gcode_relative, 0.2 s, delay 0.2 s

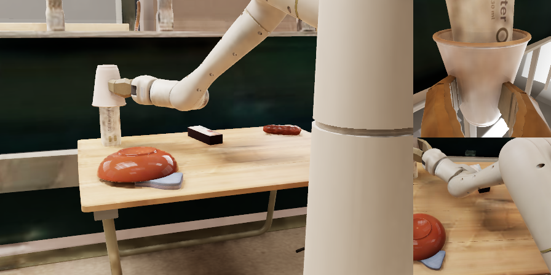R 842 269 193, 71 70 5, -70 71 0, 78. Camera -490 403 345, 92 -30 -24, -31 -95 0

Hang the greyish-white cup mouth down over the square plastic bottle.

G91 G1 X0.2 Y-0.7 Z-5.9 A0.0 B0.0 C0.0 S37.1
